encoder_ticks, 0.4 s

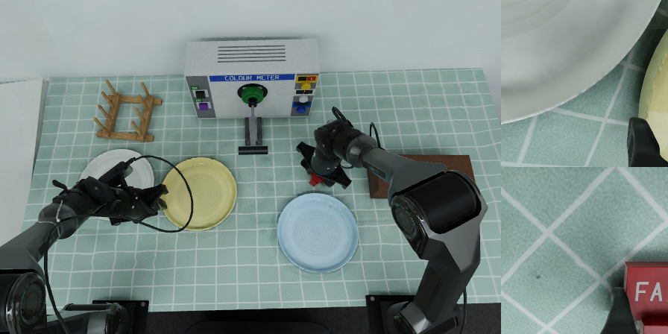R joints 25 113 -67 -2 47 66, 327 -156 13, 2 -2 -100, -70 -72 0, 39. L joints 1 85 -31 -39 34 5, 242 226 45, 20 -33 -92, 38 -84 38, 20. Camera 3 -5 858, 38 2 -92, 0 -100 -2
2327,3335,1285,2022,2581,2804,39,2056,3016,1697,1603,2432,2101,20

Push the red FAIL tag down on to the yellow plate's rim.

2330,3317,1279,2020,2600,2797,0,1993,2956,1686,1693,2456,2168,36
